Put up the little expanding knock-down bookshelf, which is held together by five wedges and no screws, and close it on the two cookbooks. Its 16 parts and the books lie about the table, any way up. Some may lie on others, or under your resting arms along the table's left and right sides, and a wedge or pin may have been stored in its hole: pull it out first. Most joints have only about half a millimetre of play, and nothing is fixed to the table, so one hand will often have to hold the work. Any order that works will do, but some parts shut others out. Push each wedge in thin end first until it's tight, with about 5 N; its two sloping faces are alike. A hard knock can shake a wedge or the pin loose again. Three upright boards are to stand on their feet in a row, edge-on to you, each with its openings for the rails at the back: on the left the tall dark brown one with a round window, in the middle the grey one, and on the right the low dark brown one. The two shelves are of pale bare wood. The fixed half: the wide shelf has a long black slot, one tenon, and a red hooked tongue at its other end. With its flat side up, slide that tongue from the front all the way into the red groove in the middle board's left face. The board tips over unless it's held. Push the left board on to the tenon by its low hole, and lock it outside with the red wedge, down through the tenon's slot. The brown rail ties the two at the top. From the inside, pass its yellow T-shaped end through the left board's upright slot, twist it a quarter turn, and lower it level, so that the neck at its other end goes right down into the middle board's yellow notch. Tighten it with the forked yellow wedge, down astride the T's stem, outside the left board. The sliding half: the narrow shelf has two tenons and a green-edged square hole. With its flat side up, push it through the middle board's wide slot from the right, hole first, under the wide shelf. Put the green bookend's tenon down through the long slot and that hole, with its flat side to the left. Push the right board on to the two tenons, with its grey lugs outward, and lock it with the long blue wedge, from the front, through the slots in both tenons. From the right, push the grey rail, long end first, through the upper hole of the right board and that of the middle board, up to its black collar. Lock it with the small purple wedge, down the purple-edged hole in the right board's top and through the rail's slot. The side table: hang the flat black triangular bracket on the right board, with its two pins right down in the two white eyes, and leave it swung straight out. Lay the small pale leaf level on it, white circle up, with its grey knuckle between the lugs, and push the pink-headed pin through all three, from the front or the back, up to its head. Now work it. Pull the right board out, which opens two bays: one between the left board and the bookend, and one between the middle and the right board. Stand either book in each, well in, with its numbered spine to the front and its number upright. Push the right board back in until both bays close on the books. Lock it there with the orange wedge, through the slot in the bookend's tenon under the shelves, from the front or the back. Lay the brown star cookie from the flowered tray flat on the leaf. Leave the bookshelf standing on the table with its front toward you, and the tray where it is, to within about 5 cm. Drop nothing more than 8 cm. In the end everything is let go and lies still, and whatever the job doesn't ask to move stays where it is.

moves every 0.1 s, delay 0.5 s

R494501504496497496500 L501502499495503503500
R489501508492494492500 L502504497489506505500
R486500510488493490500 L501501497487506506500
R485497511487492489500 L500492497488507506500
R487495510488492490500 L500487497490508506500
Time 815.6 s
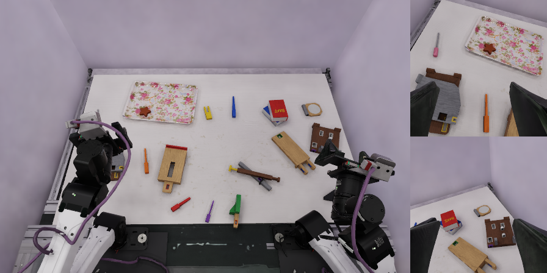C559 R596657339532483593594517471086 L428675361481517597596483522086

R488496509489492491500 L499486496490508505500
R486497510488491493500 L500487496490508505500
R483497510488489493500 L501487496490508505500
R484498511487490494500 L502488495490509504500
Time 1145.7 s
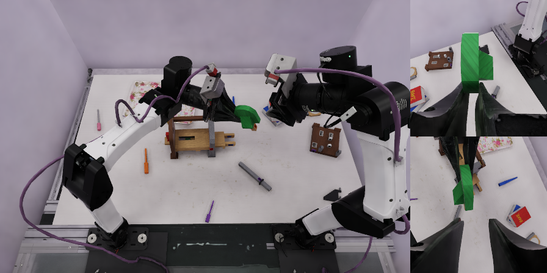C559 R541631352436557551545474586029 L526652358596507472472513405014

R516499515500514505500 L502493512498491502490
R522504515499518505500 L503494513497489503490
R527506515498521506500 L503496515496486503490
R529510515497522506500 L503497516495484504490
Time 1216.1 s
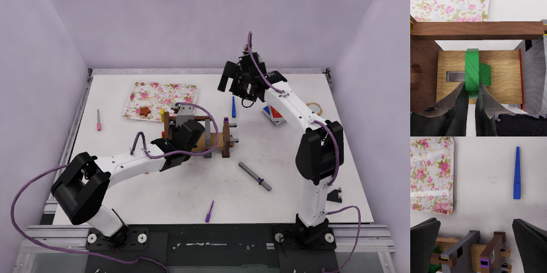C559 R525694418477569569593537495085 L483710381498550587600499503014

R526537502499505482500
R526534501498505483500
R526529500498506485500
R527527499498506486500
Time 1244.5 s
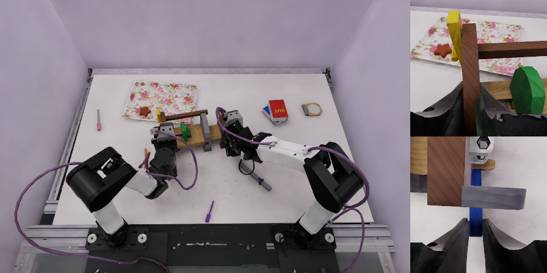C559 R526728377484576563597499525014 L465707385485499599599499515015

R492487528512502505490 L515504498499509501490
R493490526510502504490 L513503498500507501490
R493490526510502504490 L513503498500507501490
R494492523509502504490 L511502498500506501490
R494494521508501503490 L509502499500505500490
R495496519507501503490 L507501499500504500490
R496498517506501502490 L505500500501503500490
R496498516506501502490 L505500500
R496498517506501502490 L505500500
R496498517506501502490 L505500500
R496498517506501502490 L505500500
R496498517506501502490 L505500499
R496498517506501502490 L505500499
R496498516506501502490 L505500499
R496498516506501502490 L504500499
R496498516506501502490 L504500499
R496498516506501502490 L504500500
R496498516506501502490 L504501500
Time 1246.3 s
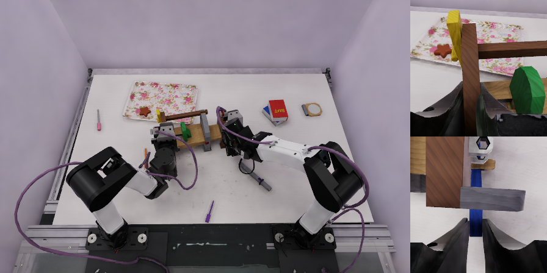C559 R526728377484576562597499526014 L465707385485499599599499515015

R496498517506501502490 L504500500
R496498517506501502490 L504500500
R496498517506501502490 L504500500
R496498517503500501490 L504501500
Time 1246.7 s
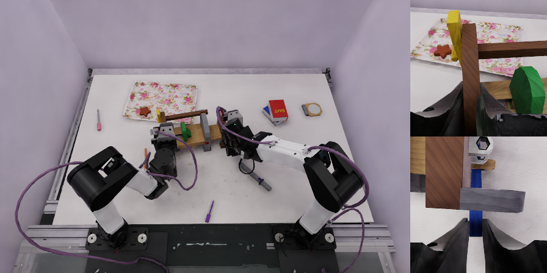C559 R526728377484576562597499526014 L465707385485498599599499515015

R495498517500499501490 L504501500
R495498519 L504500500
R494498521 L504501500
R492493526507500503490 L509502499499504500490
R491488531511501504490 L513504498498507501490
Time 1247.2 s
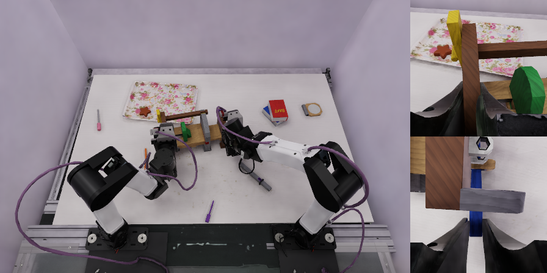C559 R526728377484577562597499526014 L465707385485498599599499515015

R489485535514502506490 L517505497498509501490
R488481539517502507490 L521507497497511502490
R488481539517502507490 L520506497497511502490
R488481539517502507490 L520506497497511502490
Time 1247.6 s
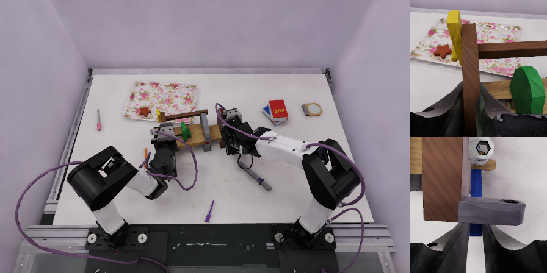C559 R526728377485580557596500527014 L465707385485498599599499515015

R489484535515502506490 L517505497498509501490
R490487532513501505490 L514504498498508501490
R491489530512501505490 L512503498498506501490
R491489529512501505490 L512503498499506501490
R492491527511501504490 L510503499499505501490
R492493525510501503490 L508502499499504500490
R493495523509500503490 L506501499499503500490
R494497521508500502490 L504501500499502500490
R494498520508500502490 L504501500
R494497520508500502490 L504500500
R494497520508500502490 L504500500
R494497520508500502490 L504501500
R494497520508500502490 L504501500
R494497520508500502490 L504501500
R494497520508500502490 L504501500
R494498520508500502490 L504501500
R494497520508500502490 L504500500
R494497520508500502490 L504501500
R494497520508500502490 L504500500
R494497520508500502490 L504501500
R494497520508500502490 L504501500
R494497520508500502490 L504500500
R500500500500500500490 L500500500500500500490
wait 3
R500501500500500500525
R501501500500500500525
R502497497499500499523
R504493494 L496500500
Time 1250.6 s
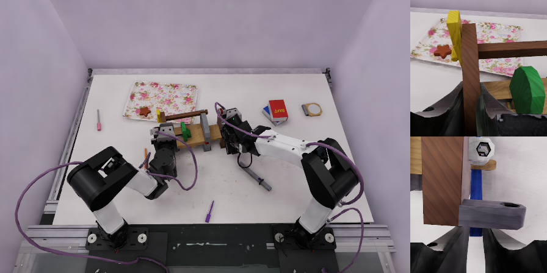C559 R526728377485581556596500527014 L465707385485498599599499515015

R504487492 L496500500
R504481490 L496500500
R503470488 L496500500
R502459487503500502500 L495500500500497499490
R501464489503500502500 L494500500500496499490
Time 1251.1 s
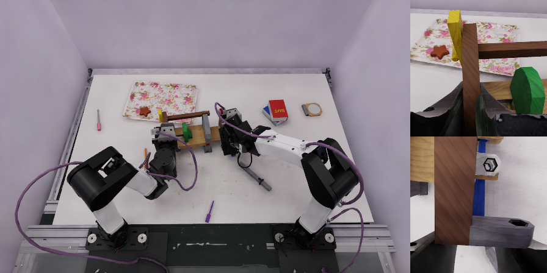C559 R526728377485582556596500527037 L466707385488498599599500512015

R502475490 L494500500500496499490
R502488492 L494500500500496500490
R502495492 L494500500500496500490
R501495493 L494500500500496499490
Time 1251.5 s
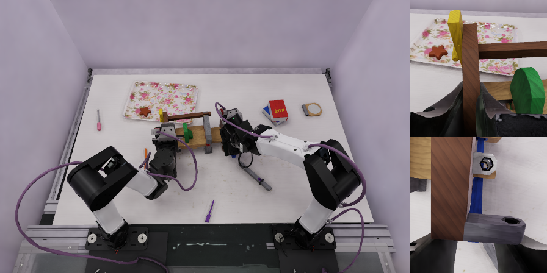C559 R527724376485582555596499527037 L467707385489498599599500511015

R500495494 L494500500500496499490
R500494495 L494499500500496500490
R500493497 L494500500500497500490
R501494500 L495500500500497500490
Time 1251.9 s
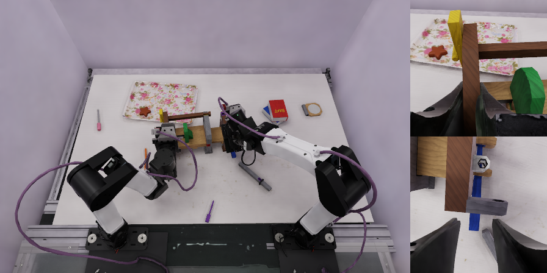C559 R528719375484581557596500527037 L467707385489498599599500511015

R501496501 L495500500500497500490
L495500500
L495500501
L495500501
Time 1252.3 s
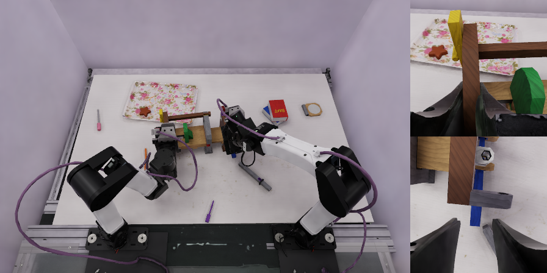C559 R528719373484582555596499528037 L467707385489498599599500511014

L496500501
L497500501
L497499501
L497500501
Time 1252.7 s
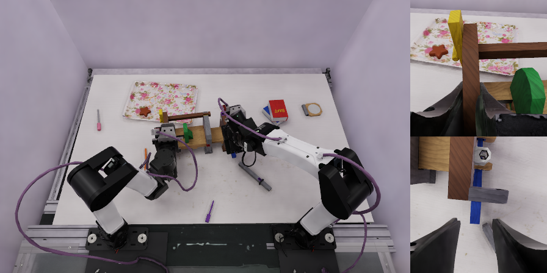C559 R528718373485581557596499527037 L467707385488498599599499512014

L497500501
L497500501
L498500500
hold
R503498503504500494462
R506495505509501488462
R505493504512501485475
R504492502514501484500
R504492499514501484500
R505491497515501484500
R505490493516502485500
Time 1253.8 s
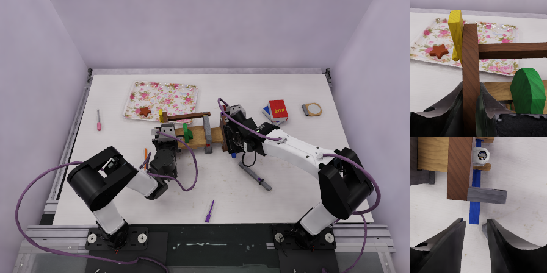C559 R528717373486580558596498526012 L467707384488498599599499512014

R506490491516502485500
R507493488517503486500
R509496487517503487500
R508503487517504488500
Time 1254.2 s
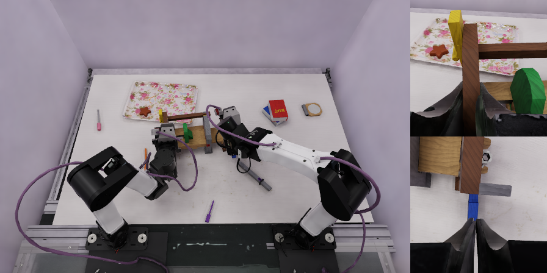C559 R527715372495574567595483525000 L467707384488498599599499512014

R506508490518505489500
R505516494518505490500
R505525497518506489500
R508535500516506487500
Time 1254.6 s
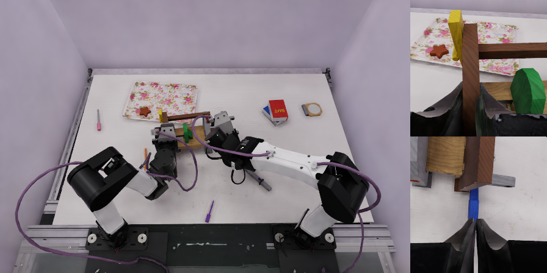C559 R524711369502564577592469524000 L467707384488498599599499512014

R510536502515505486500
R511526503512504490500
R514520504510504489500
R514515504508503489500
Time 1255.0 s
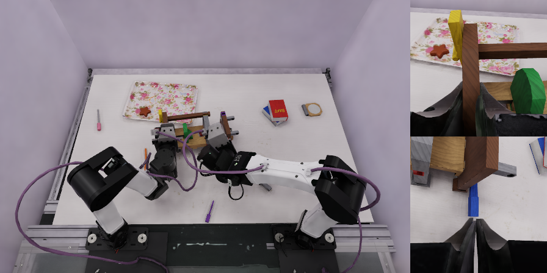C559 R523712365506550586589458518000 L467707384488498599599499512014

R516517503506503488500
R518520500504502486500
R517516502503502487500
R516512504503502489500
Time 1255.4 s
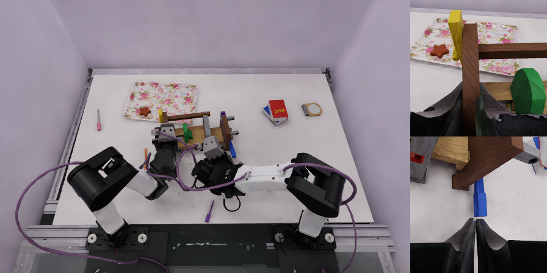C559 R523722365513540591585448511000 L467707384487498599599499512014

R515510506502502490500
R515510506501502490500
R517511506501503489500
R518511505500503490500
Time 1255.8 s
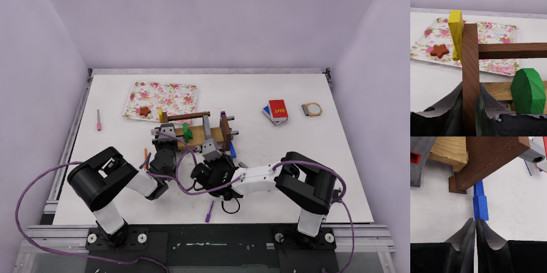C559 R523725366516534593582443506000 L467707384487498599599499513014

R516509503500503491500
R515507501500502493500
R515507500500502493500
R515507500500502493500
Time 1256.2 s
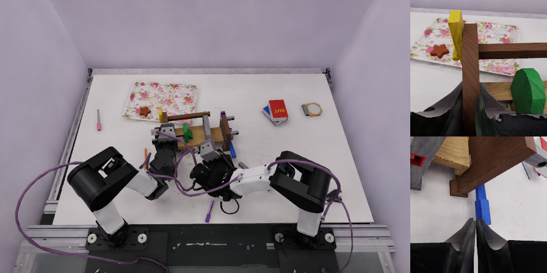C559 R523725368517531593580441505000 L467707384487498599599499513014

R515508500500502493500
R514508500500502494500
R511507499499502495500
R506503499500501497500
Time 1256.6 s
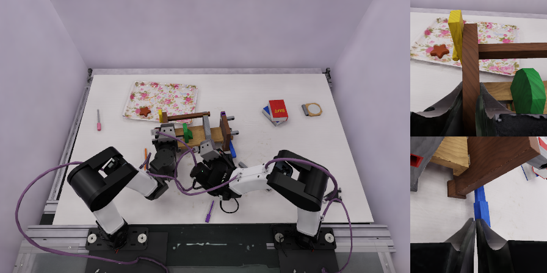C559 R523726369518531594579439505000 L467707384487498599599499513014

R505501499
R504501499
R504501499
R503501499
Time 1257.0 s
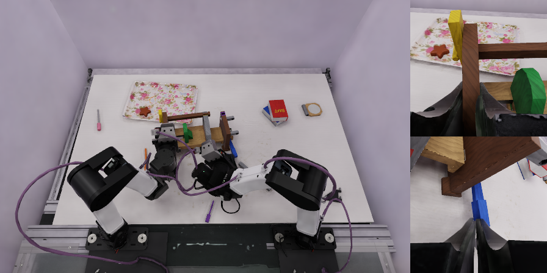C559 R526727369520530593577436504000 L467707384487498599599499513014

R503500499
R503501499
R503501500
R503501500
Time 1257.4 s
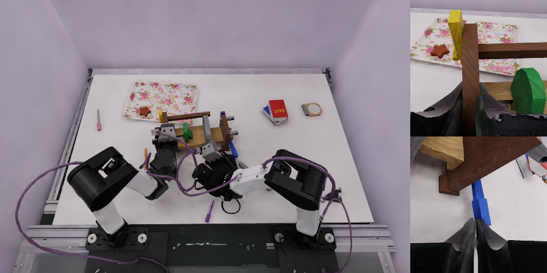C559 R526728369520529593576436504000 L467707384487498599599499512014

R503500499
R503500499
R503500499
R503500499
R506501500
R509502501499501498500
R511503503499501497500
R512502505499501497500
R511502508499501497500
R510502512498502497500
R509502514498502497500
R507502516498502497500
R506502518498502496500
R505501519498502496500
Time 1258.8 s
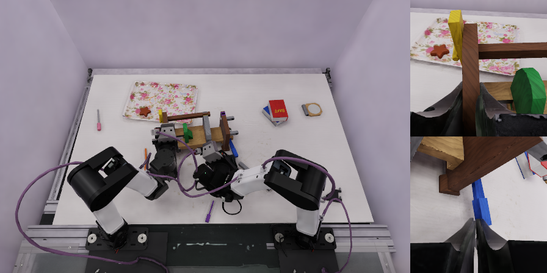C559 R526728369519529594577436503000 L467707384488498599599499512014

R502498520499502499500 L509502499499505500490
R500495519500502502500 L517505498498510501490
R499493518501502505500 L523507496498514502490
R497490518502502506500 L528509495497517502490
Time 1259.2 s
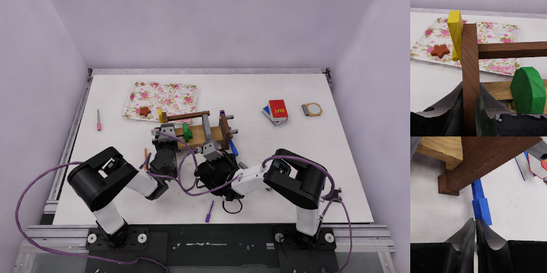C559 R527728371519528594577436503000 L466707384487498599599499513015

R498490517502502506500 L527509495497516502490
R498490516502502505500 L526509495497516502490
R501492513501502502500 L519506497498512501490
R504494510500502499500 L512504499499508501490
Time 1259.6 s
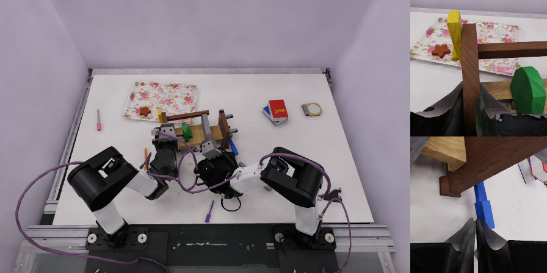C559 R526729373519529594576435505000 L466707384486498599599499514015

R506496508500503497500 L505501500499504500490
R509498506499503495500 L498499501500500500490
R511498498499503495500
R512498492499503496500
